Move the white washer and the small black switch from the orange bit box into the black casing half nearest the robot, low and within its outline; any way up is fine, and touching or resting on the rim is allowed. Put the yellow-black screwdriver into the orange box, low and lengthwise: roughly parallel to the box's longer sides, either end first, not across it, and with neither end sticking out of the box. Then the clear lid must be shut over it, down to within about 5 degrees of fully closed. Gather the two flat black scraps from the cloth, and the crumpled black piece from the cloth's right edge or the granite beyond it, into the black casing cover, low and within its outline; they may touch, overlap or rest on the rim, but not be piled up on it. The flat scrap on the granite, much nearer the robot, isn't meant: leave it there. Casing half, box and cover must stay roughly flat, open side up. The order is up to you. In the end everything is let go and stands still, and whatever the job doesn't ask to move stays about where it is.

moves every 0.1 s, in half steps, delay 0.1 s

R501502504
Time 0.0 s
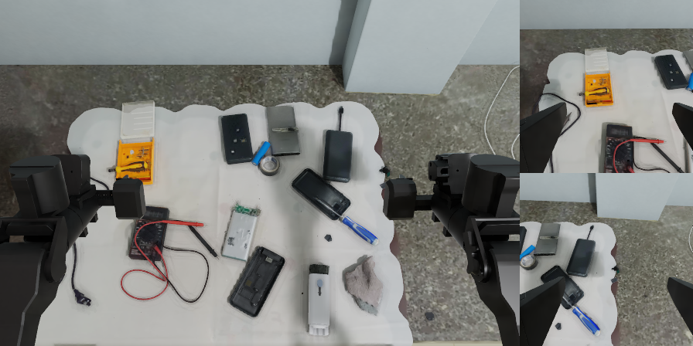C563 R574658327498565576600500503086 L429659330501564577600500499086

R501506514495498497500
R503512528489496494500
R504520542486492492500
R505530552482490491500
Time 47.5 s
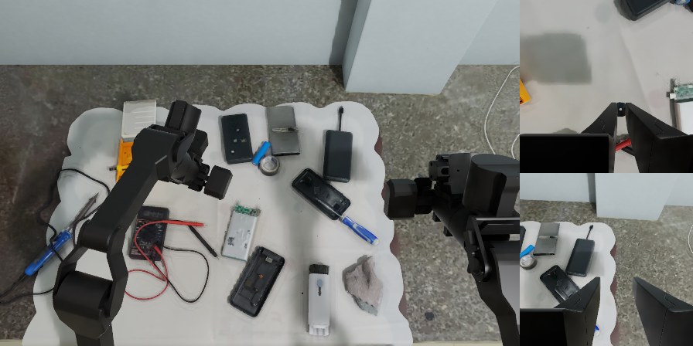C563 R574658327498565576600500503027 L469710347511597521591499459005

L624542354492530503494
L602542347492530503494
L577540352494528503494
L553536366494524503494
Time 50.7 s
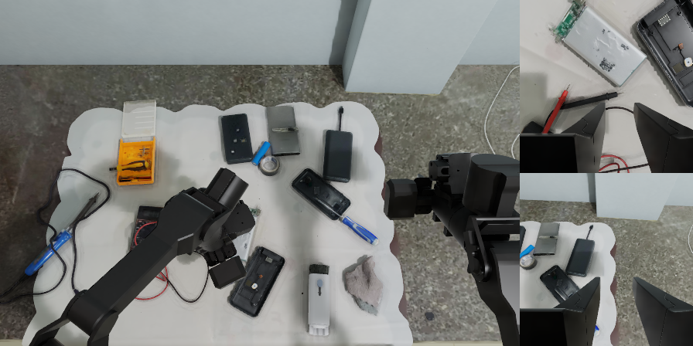C563 R574658327498565576600500503027 L475702321506598516537513408023

L460464536505524505500
L486490511500508502500
hold
hold
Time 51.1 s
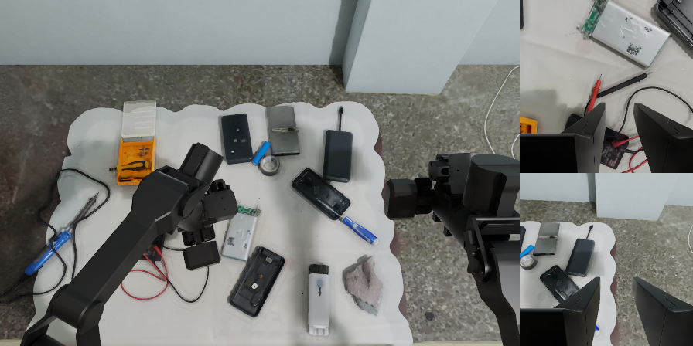C563 R574658327498565576600500503027 L470697325505598518527516405023

hold
hold
L496500511
L486502537500502500500
L467506575500504502500
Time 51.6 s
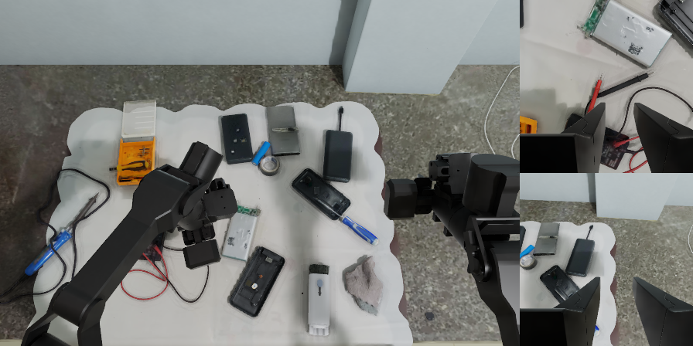C563 R574658327498565576600500503027 L469698328505598517527515405023

L442514604500506502500
L417524623502508502500
L391534629502508502500
L372544625502510502500
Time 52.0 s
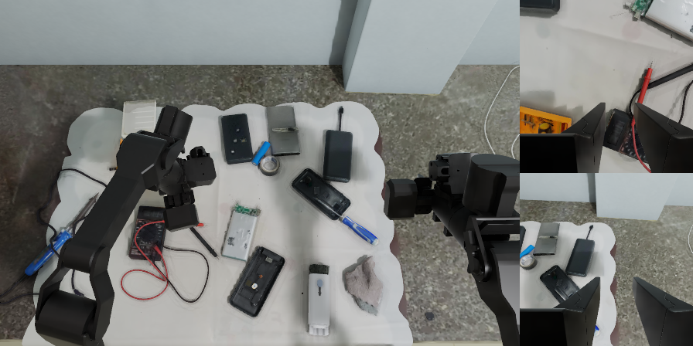C563 R574658327498565576600500503027 L454703351505598517522516404023

L357550611502510502500
L354554591502508502500
L366550569502508502500
L392542544502506502500
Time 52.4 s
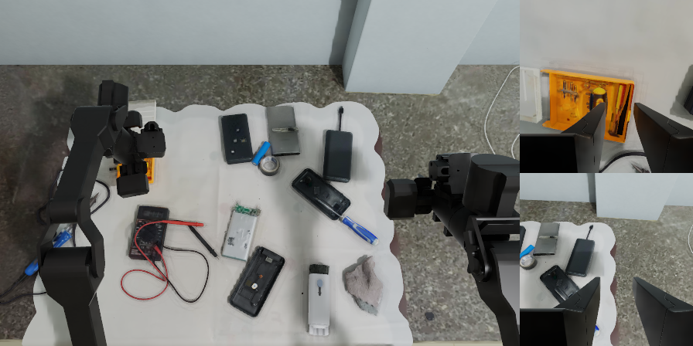C563 R574658327498565576600500503027 L425714370505598518516517403023

L435526524
L475510509
L496500503
hold
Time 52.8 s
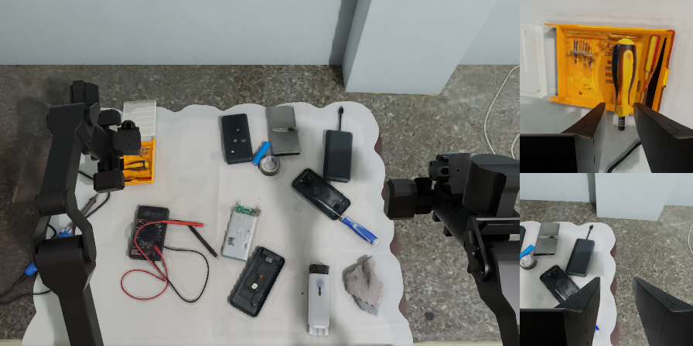C563 R574658327498565576600500503027 L417718373505598518515517403023

hold
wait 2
L500516502
L501546506
L501556504
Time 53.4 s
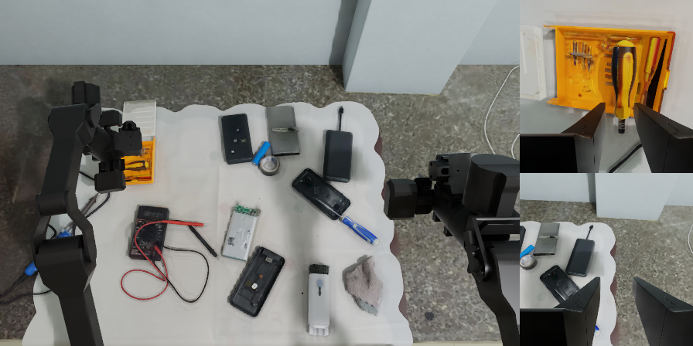C563 R574658327498565576600500503027 L417721373505598518515518403023

L500534502
L500508500
hold
hold
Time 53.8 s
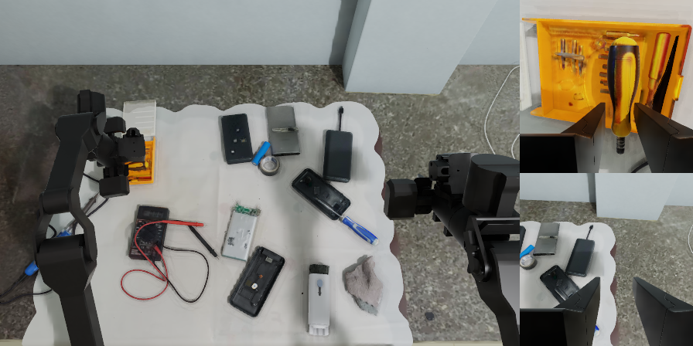C563 R574658327498565576600500503027 L417725373505598518515517403023

hold
hold
L500500500500502500476
L498498502502502500476
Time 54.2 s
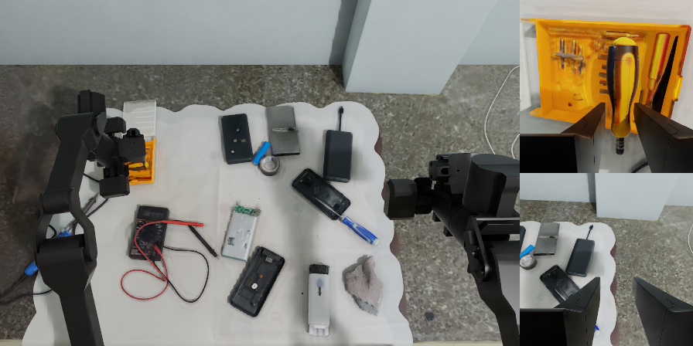C563 R574658327498565576600500503027 L417725373505598518515517403013

L498500500500500500487
L500500500500500500488
L502488502500500500488
L500478500
